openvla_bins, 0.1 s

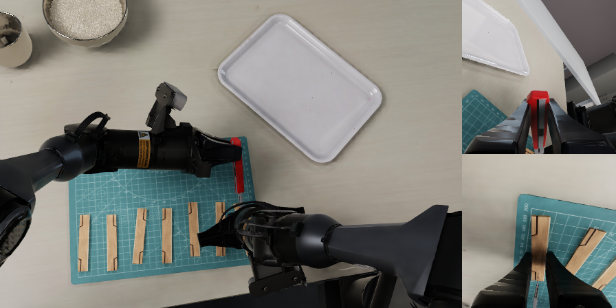R 23 116 850, -14 11 98, -96 21 -16, 14. L -1 -6 814, 94 3 35, 32 32 -89, 16. Camera 850, 10 -33 -94

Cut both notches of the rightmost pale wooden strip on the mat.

127 128 128 128 128 128 0 128 128 128 128 128 128 0
